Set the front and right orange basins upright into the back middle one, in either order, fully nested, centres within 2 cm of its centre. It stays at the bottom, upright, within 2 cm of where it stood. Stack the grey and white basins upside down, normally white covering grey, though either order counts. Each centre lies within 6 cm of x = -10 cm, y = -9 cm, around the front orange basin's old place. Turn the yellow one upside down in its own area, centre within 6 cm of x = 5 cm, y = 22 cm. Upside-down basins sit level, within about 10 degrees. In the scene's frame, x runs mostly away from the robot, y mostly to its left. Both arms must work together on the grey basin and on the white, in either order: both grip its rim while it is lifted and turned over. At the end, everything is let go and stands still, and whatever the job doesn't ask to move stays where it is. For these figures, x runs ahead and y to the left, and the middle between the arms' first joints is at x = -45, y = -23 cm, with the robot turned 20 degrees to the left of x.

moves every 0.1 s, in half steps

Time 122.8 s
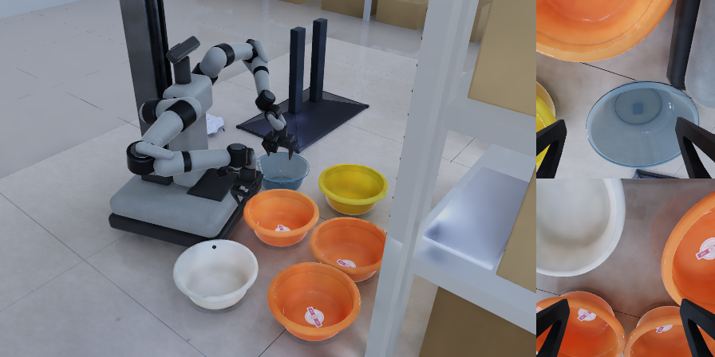C534 R482758589497600497536504593089e407693555 L512769678500600501406500534090e482681748

R505508496504516501460 L506508498497506497460
R516516490509532501460 L513518495495510493460
R515522488511538502463 L517522500495510491463
R514522486511538502484e498488501 L514524503495510491484
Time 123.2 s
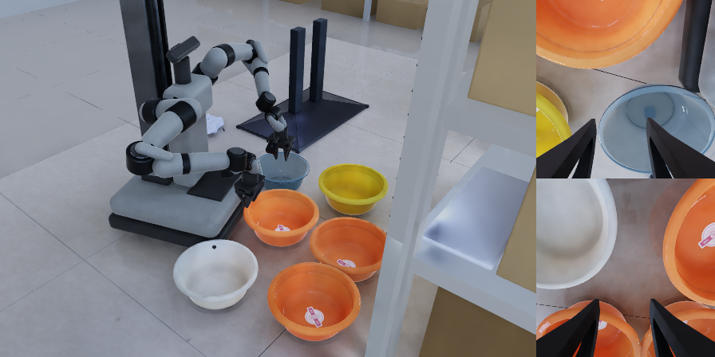C534 R484761588496600503554499584039e407693555 L514771676505600496409506541039e482682748

R515520484509534501500e499486503 L511524502495510491500e497488497
R518516479506532500500 L511526502495510491500e500486494
R525514474503534497500 L518516496493512492500
R519516476504534499500 L521510486492514490500
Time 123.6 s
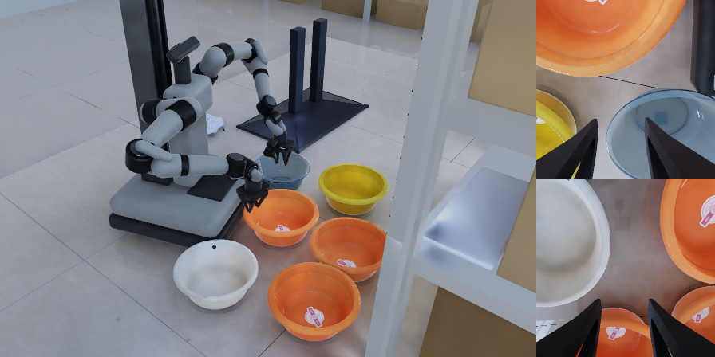C534 R487765585498600508572496569037e406691555 L515776676508599491413511548038e481681748

R518518479506530498500 L513518495494512489500
R514520480506530498500 L512520498492512490500
R514522480506530498500 L502524499492514495500
R514522480506530498500 L508524505495512491500
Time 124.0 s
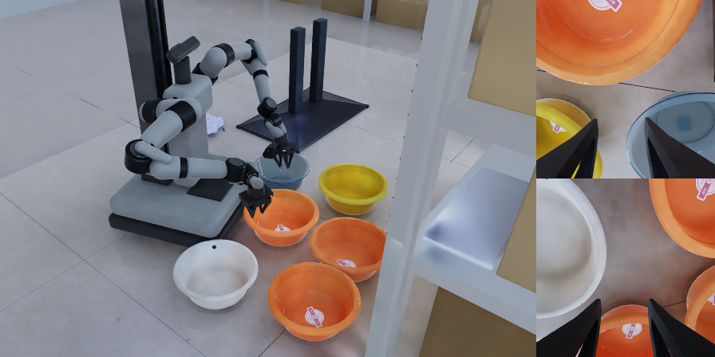C534 R491768581502599511584493553038e406692555 L517779674514598484420520556038e480681749

R512520481506528498500 L508522505495510493500e501496496
R511520483506528498500e503496501 L503522503494512494500e501496496
R515520482506530498500 L510516498492514490500
R520514478503528497500 L514510493491514488500
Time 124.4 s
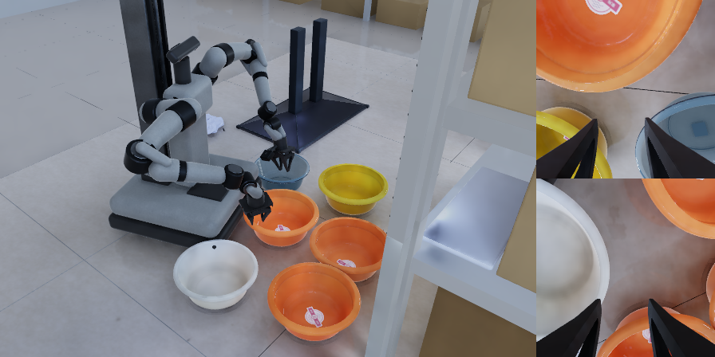C534 R491773578503599513593492536038e406692555 L518783674517596478426527562038e480682748

R527508480504528492500 L511516500493512492500
R524514483504528492500 L505520502493514492500
R519520482504530492500 L503520503493516492500
R519522482504530494500 L504522505492516490500
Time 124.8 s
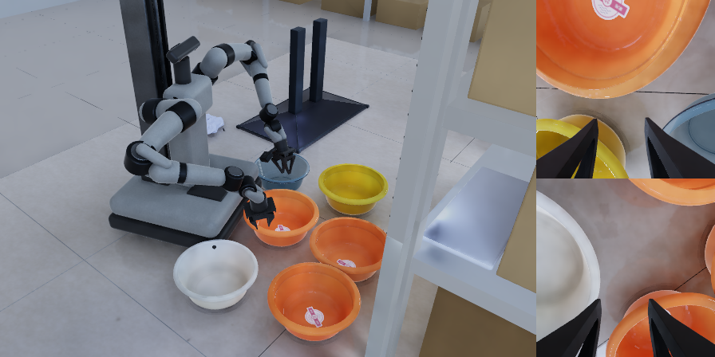C534 R496775574512599512598486517038e406694555 L519785673520593470436535568038e480683749

R518520485504526494500 L505520507493514492500
R517520488504526492500 L501520508494514494500
R517522488502528493500 L503516508493516492500
R513524489502526495500 L503516508492516490500
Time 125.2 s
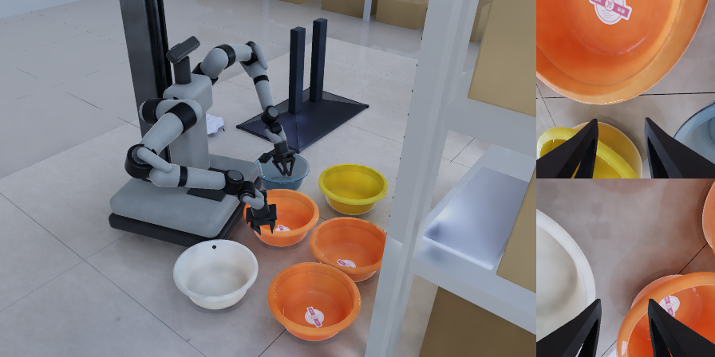C534 R499779570518598510598482499038e406697555 L520788673522590463447543573038e480684749

R516524492504526492500e507514502 L501516508493516492500
R517524489501528491500e508514504 L498516507494518494500
R520518484498526490500 L500514506493516492500
R527510482497524486500 L502512506493516492500
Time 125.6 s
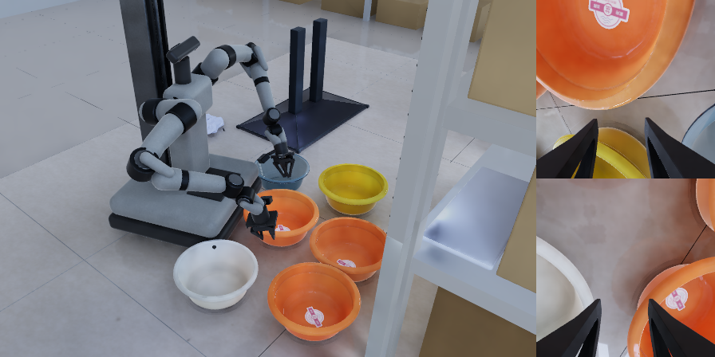C534 R502784568525597506595476481038e407700556 L520791674521587456459549577038e480685749

R522518484496526489500 L499512504494518494500
R517522488498526490500 L502512506494518494500
R519520487496524489500 L500510500492514496500
R517522483493526488500 L502508499494512496500
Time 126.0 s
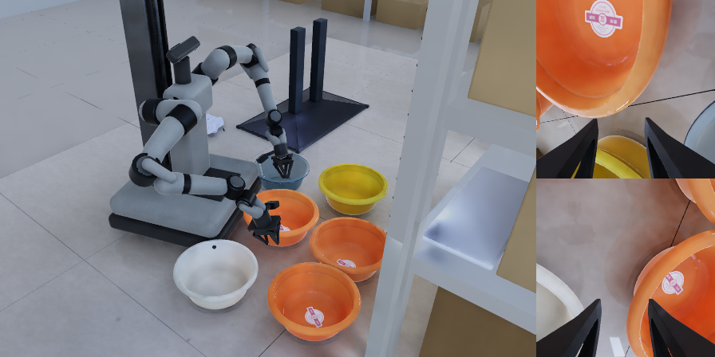C534 R505787565533594498588468465038e408705557 L519793675518585450469553579038e480686749

R516522486494522489500 L503504497494512496500
R514522486496522489500 L502504499494512496500
R515522482493524488500 L502504499494512496500
R510516486495516491500 L502504499497506497500
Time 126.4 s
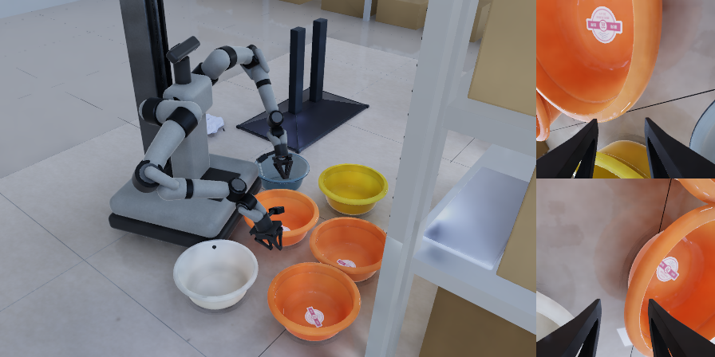C534 R508790562539591489579460454038e408712558 L519794676516583447477556580038e481687749

R510514486493514492500 L502504499497506499500
R512512479490518491500 L501502497495508498500
R510518481492518490500e512528510 L504504499495508498500
R507518489494514494500e510522509 L502504499497506499500
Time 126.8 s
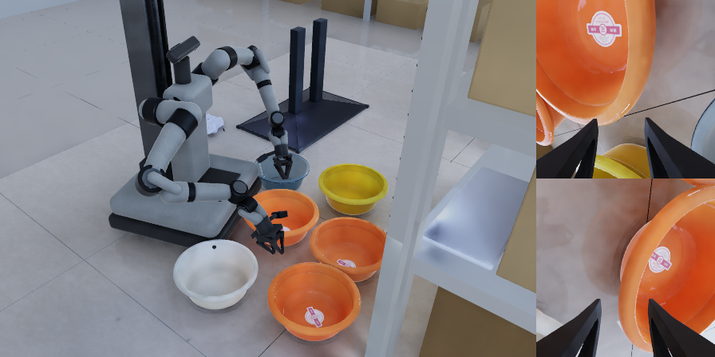C534 R509793559543588480572454448038e410717560 L518795676514582444481557580038e481688748

R505514485494514494500 L501504497497508497500
R514504484493512492500 L501502497495510498500
R508508487494510494500 L502504499496508499500
R506510487492510495500 L501506497496510499500
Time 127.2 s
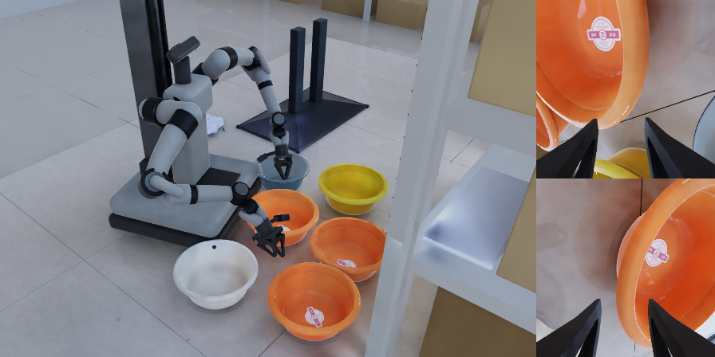C534 R510794557544585473566448445038e411721562 L518796676511581442487559580038e482689748

R506510487492510495500 L499506496493512498500
R507510489492510496500 L499506496493512498500
R504512492494508496500 L499506498496512499500
R505510492494506496500 L501506497496510499500
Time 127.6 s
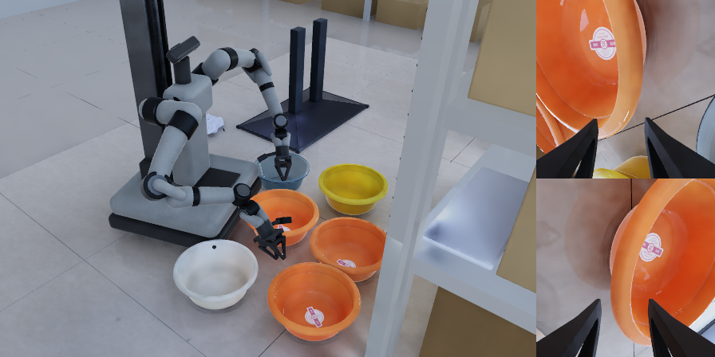C534 R512796556545583467561444444038e412725563 L517797676506579439494562579038e483691747

R504510488494508496500 L501504496494510500500
R502506489495508498500 L499504496496508499500
R504508494492506496500 L501504496496506499500
R507506491490506495500 L501504496496508499500
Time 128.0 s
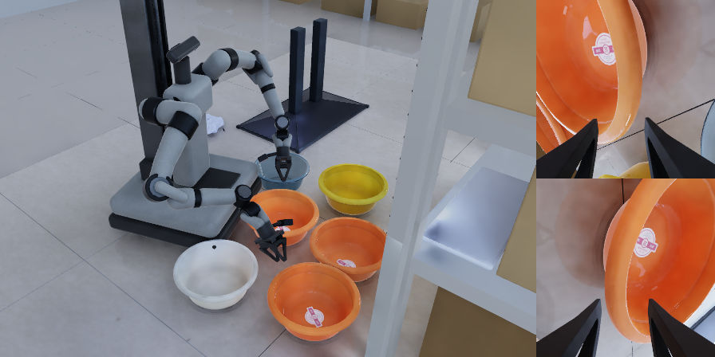C534 R512796554546580462558440444038e413728565 L517798676503577437499563577038e484693746

R504512494492508496500 L499506498496510501500
R504510494492508496500 L499506496494510502500
R505510496490508495500 L501506496494508500500e499522503
R505510496490508495500 L499506496496508501500e498524505
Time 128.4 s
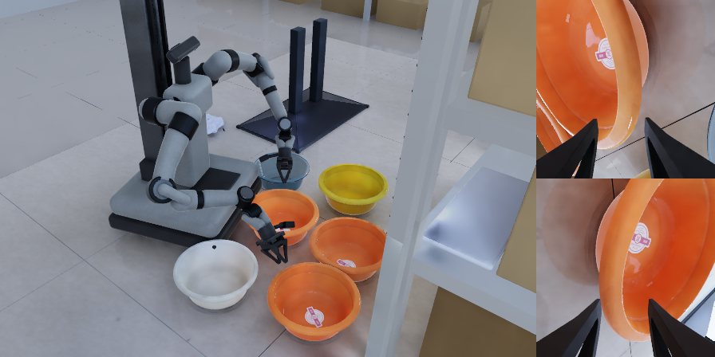C534 R513797553546576455553435445038e415731567 L518798675498575434504566575038e485695745

R505512496492506496500 L492508501497508503500
R503508497495504498500 L494508506
R501504497 L499504503
L503498497
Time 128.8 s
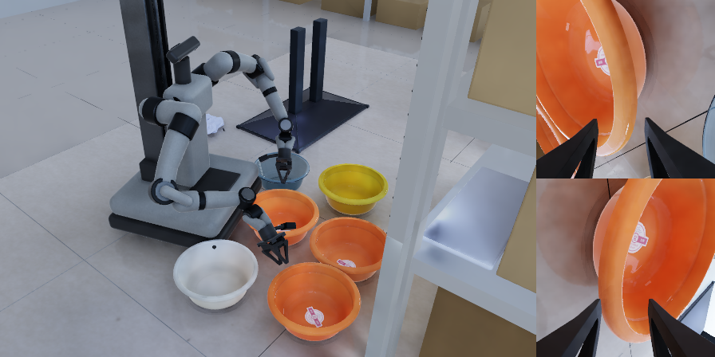C534 R514798553547574452551433446038e415733569 L516799676495575434505566575038e485697746

R499504498 L503498497
R499504496 L503498497
hold
hold
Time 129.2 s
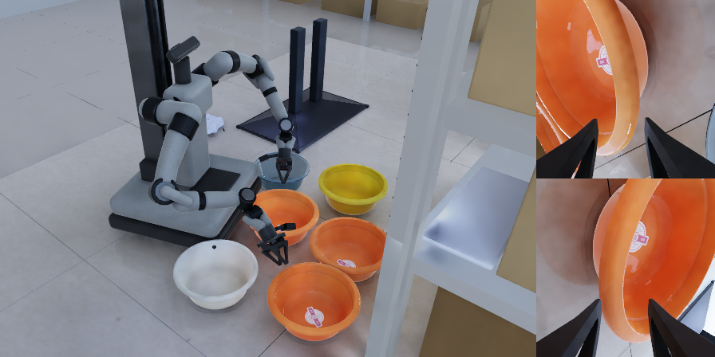C534 R514799553546574451551433446038e416734569 L516799675495575434505567574038e485697746

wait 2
R502510493 L499510492
R504518488 L498516484
R506522487 L495520481
R511516490 L498520482
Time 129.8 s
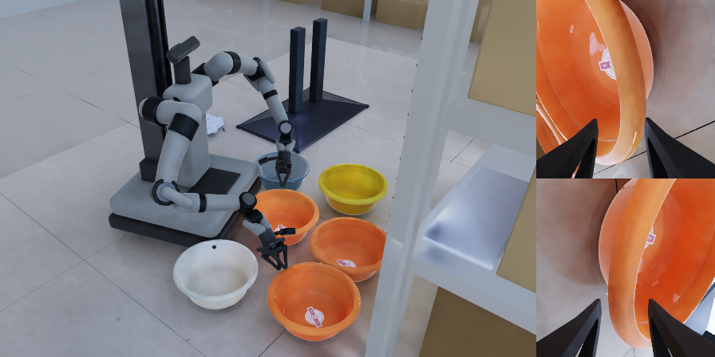C534 R513803551545575451551434446038e416735570 L515801672494573432505568573038e486700744

R512510487 L502520487
R510510488 L502518489e496524501
R509508490 L500516489e495524504
R507508491 L491516493
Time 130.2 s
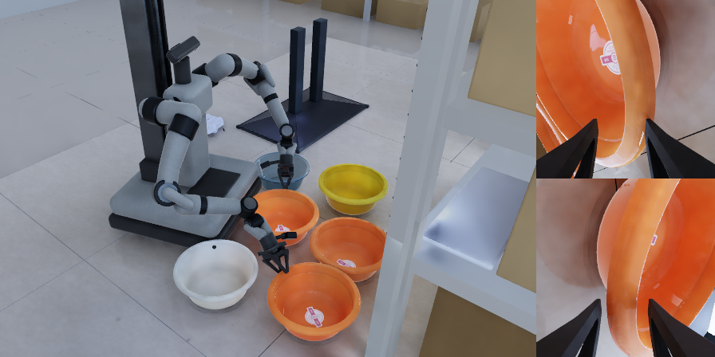C534 R515806549545575451551433446038e417736571 L518803669496573432506568573038e486704744

R510506492 L487520498
R511504490 L492516495
R512504491 L496514495
R512500491 L497514497
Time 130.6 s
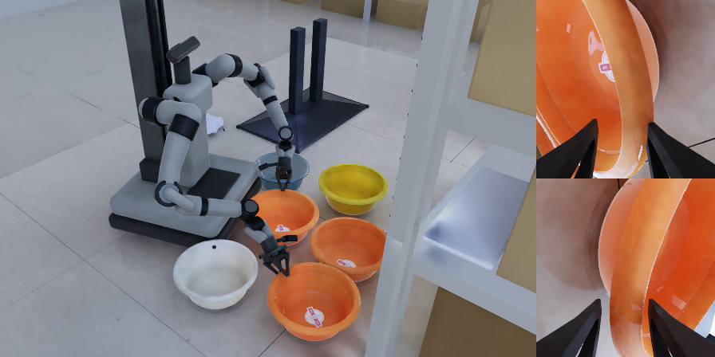C534 R515809548545575451552434446038e418737572 L516806668495573432505568573038e486706743

R512498493 L497514497
R512498491 L499512496
R512500491 L501512496e493516505
R513498489 L503512497e491518505
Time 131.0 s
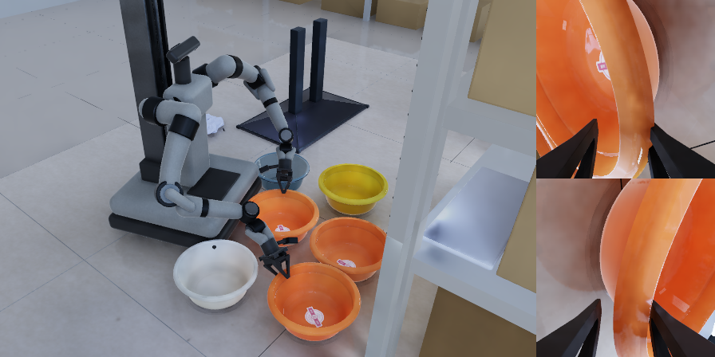C534 R515811548545575451552434445038e419738573 L517807666496573432506568573038e486708743

R514498491 L492512496
R516496490 L488516502
R516494490 L494514500
R516494490 L496512495
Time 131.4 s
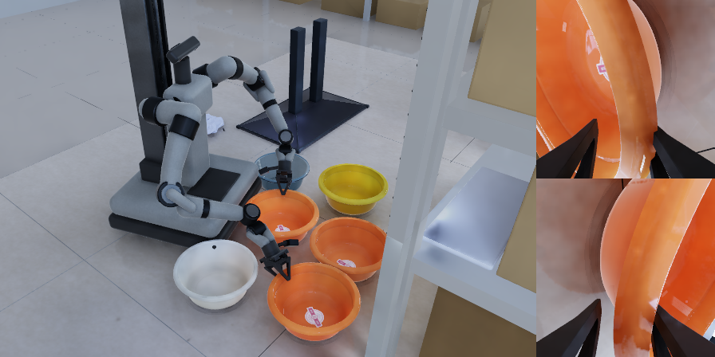C534 R516812547545575451552434445038e420739574 L516808665495573432505568573038e486710743

R516494490 L495512498
R514492493 L496510499
R512490493 L499508503
R511488494 L499506504
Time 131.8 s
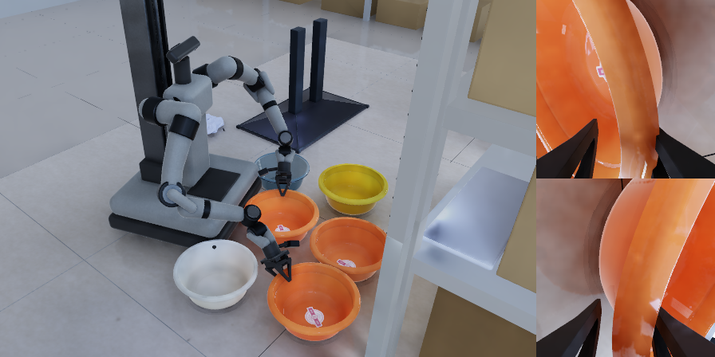C534 R517813547545575451552434445038e420739574 L516809664495573432505568573038e486711742

R511488494 L499504504
R511488494 L499504504
R511488494 L499504504
R507490495 L499504503
R504496499
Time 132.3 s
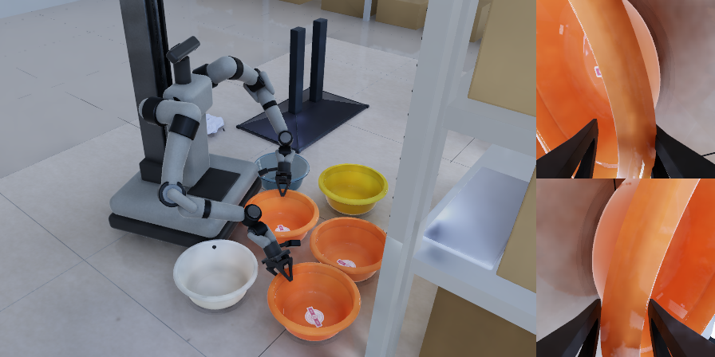C534 R518812546545574451551433446038e421739574 L516810665495574433505567574038e486711742

hold
hold
R500498500500500500462 L500500500500500500462
R500498500500500500462 L500500500500500500462
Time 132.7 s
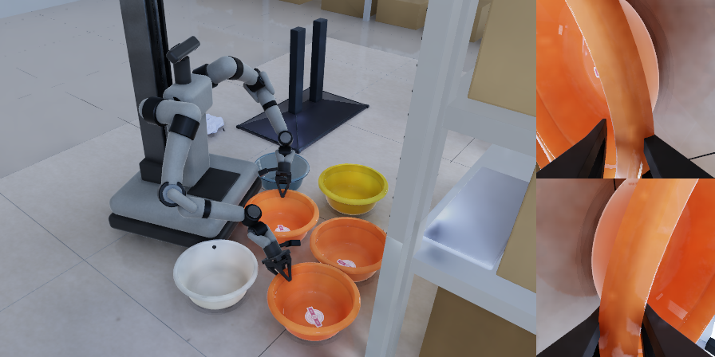C534 R518811546546574451551433446020e421739574 L515810665495574433505567574020e486711742

R500500500500500500477 L500500500500500500478
R498502501501500502484 L500500500500500500485
R498502501501500502484 L500500500500500500485
R499502503501500502484 L500500500500500500485
R499498498 L500498500
R501494496 L500496500
R499492496 L500484500
R498490494 L503472501
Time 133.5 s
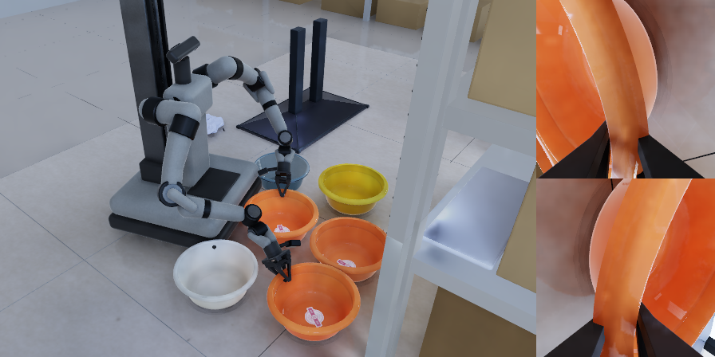C534 R518811545546574451551433446017e421738573 L515809665495574433505567574017e485710743

R499488498 L504468501
R499488498 L507464502500502500490
R497488499 L506462498
R497488497502502499490 L505462496
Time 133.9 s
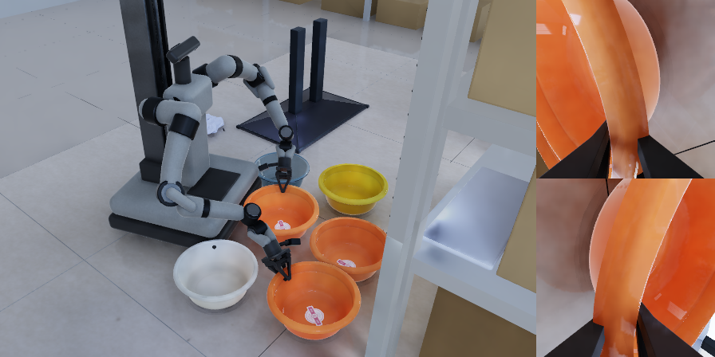C534 R518809544546574451551433447017e420737572 L516803665494575434506566574017e485706744

R499488496 L503462497
R499488496 L504462499
R496492495 L504472499
R499490496500504500490 L505472496497502499490
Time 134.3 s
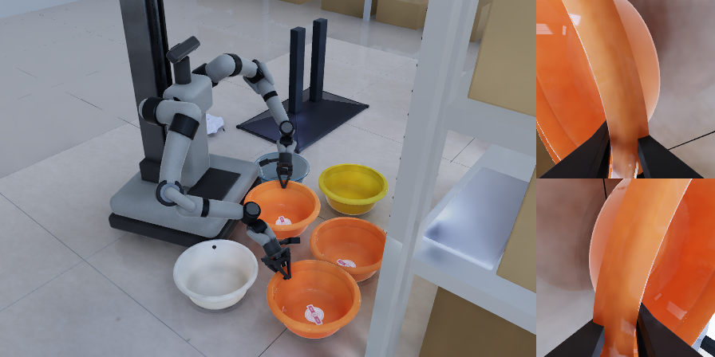C534 R517807544546574451551433446017e419737572 L516798665494575434507566574017e485702746

R499488496 L501468496e493488511
R501486497 L502462493e493484511
R501484497 L509462495
R498486494 L506466498
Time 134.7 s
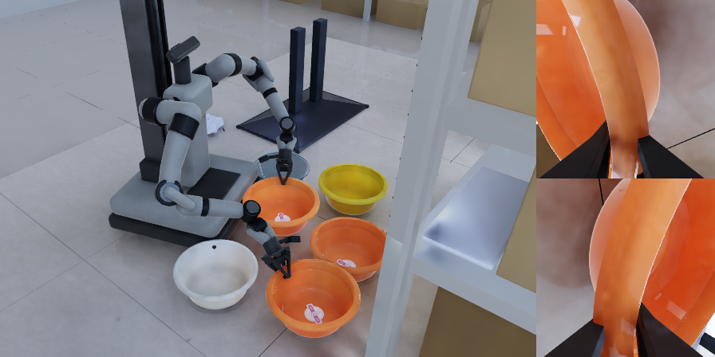C534 R517806544546574450550432446017e419736571 L516794665493575434507567574017e484700747

R498486494 L507460495
R499486496 L506460494
R499486496503504501490 L504460494
R499490496 L505472496
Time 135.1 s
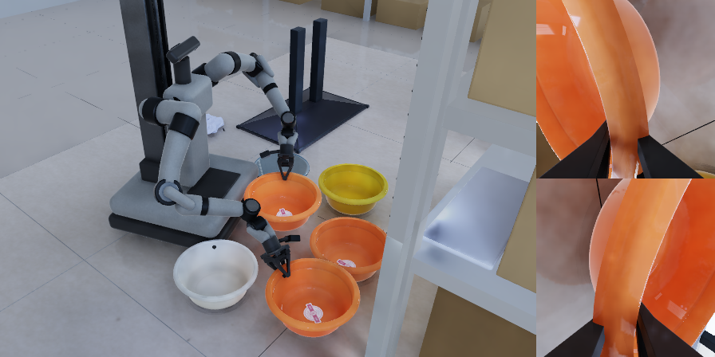C534 R517804543545574450550433445017e419735570 L517787664494575434507567574017e484696748

R501488496 L506474494
R501484496 L509472490
R501482496 L512468487
R501482496 L512468485
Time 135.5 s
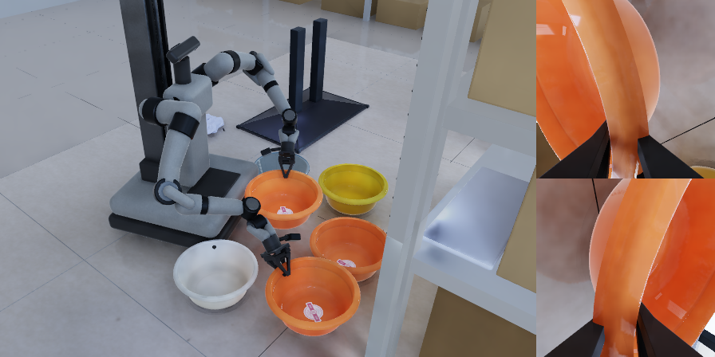C534 R517802543545574450550433445017e418734569 L518784663493575434507566575017e484694748

R499486496 L510470488
R499488496 L512470487
R499488496 L512472487
R499486496 L510474488
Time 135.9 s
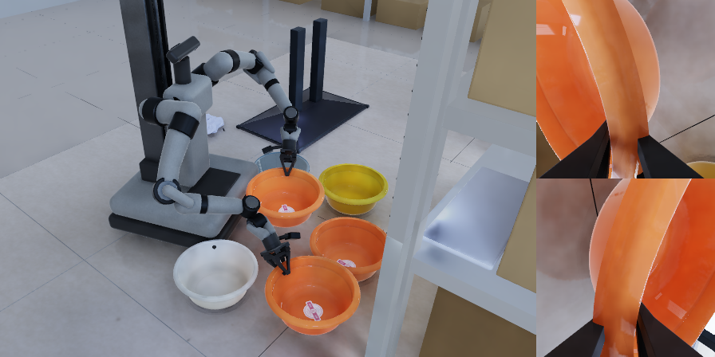C534 R517800543545574450550433445017e418733569 L520781662493575434507566575017e484693748

R499488496 L510474488
R499490496500504500490 L509476488
R499490496 L509478488
R502490499 L507478489
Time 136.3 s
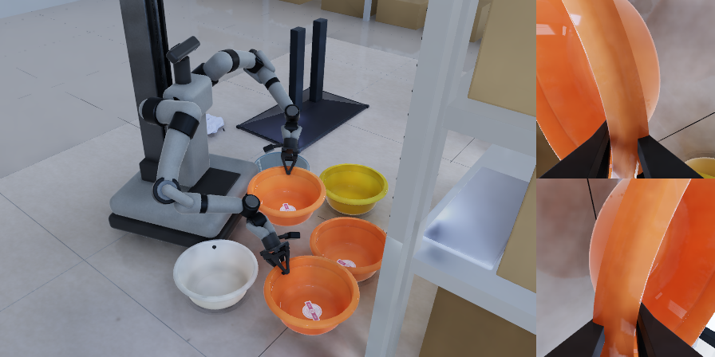C534 R516799542544574449550433445017e418732568 L521779662494575434507566575017e484692748

R504490501 L507478489
R501492497 L507478489
R499490498 L507482491
R499488498 L505486492
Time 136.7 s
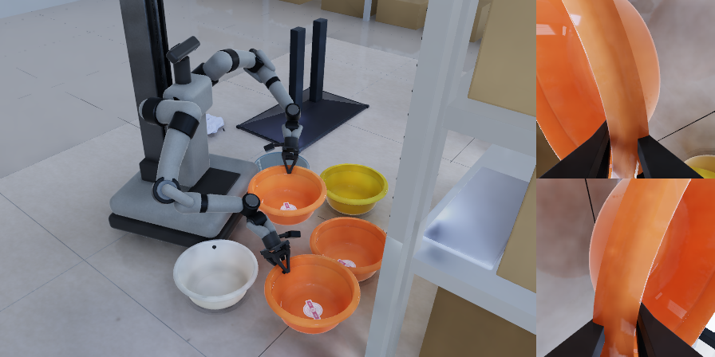C534 R516798542544574449550433445017e418732568 L521777661493575434507566575017e484691748

R499486498 L505486492
R499484498 L505486490
R499486498 L507486489
R499486498 L507486489
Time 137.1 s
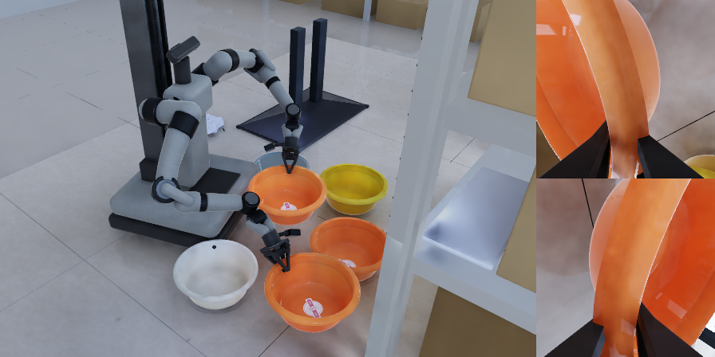C534 R516796542544574449550433445017e418731567 L521777661493575434507566575017e484691748

R499486498 L507486489
R500488500 L505488492
R499492498 L505488492
L505488492
